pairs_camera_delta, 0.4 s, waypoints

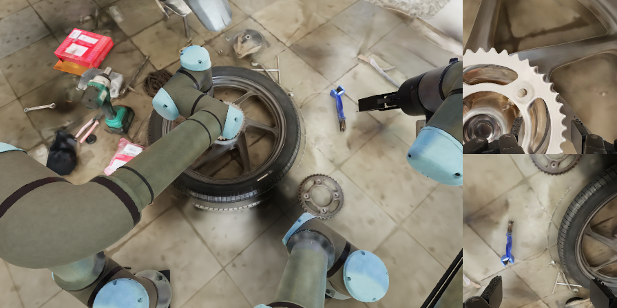R 351 -118 606, -4 -5 100, -99 12 -3, 87. L -88 -109 924, 1 44 90, -90 39 -18, 52. Camera 926, -2 -40 -92

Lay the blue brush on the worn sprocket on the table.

L: position x=-1 y=-10 z=-24 rotation rx=-0.2 ry=-0.2 rz=+0.1 grip=+1
